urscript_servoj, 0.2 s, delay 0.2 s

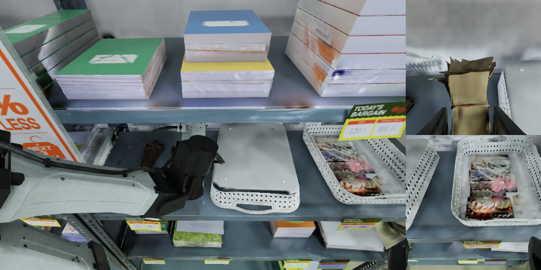R joints 53 7 53 -91 41 36, 105 -355 229, 84 3 -54, 1 -100 -4, 98. L joints -53 80 32 26 -50 -18, 313 108 171, 97 -1 -24, -1 -100 0, 37. Camera -87 74 557, 74 2 -67, 1 -100 -2
servoj([0.9235, 0.1308, 0.9288, -1.5925, 0.7171, 0.6359]) # right
rq_move(0) # right
servoj([-0.9311, 1.3913, 0.5550, 0.4488, -0.8814, -0.3091]) # left
rq_move(159) # left

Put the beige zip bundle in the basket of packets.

servoj([-0.7717, 1.3463, 0.4113, 0.4548, -0.7026, -0.2973]) # left
rq_move(203) # left
